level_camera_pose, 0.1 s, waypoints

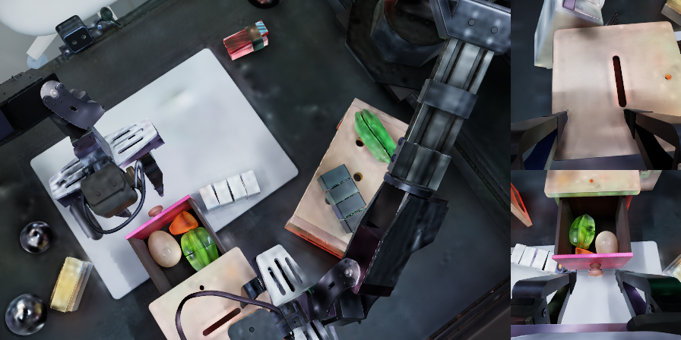R -156 684 83, 33 82 -47, -84 3 -54, 46. L 8 671 -83, -51 80 -31, -49 2 87, 53. Camera 794, 1 98 18, 100 -1 0
R461671271533582453416503446046 L502668229449580469451502587053

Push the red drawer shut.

R461673272535580451416504446048 L503671229450581471451501587054
